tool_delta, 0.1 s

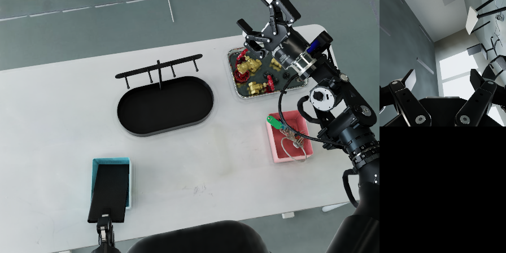R 131 792 550, -67 -12 74, -38 90 -20, 87. L -218 1108 127, -12 46 88, -2 -88 47, 15. Camera 1194, 0 95 32, 100 0 0

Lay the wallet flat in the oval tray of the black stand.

L502519489500500500485
